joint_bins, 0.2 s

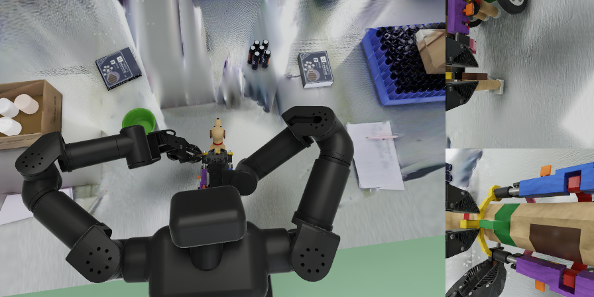R joints -105 -26 130 -142 43 38 78, 349 -22 182, 54 -1 -84, 0 100 -2, 22. L joints -93 51 -111 -122 -120 -38 19, 355 53 128, 1 -52 -85, 100 3 0, 21. Camera 43 -41 1224, 30 -1 -96, -4 -100 -1

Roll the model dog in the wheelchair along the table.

123 126 122 117 125 131 136 53 120 137 129 121 129 125 135 50
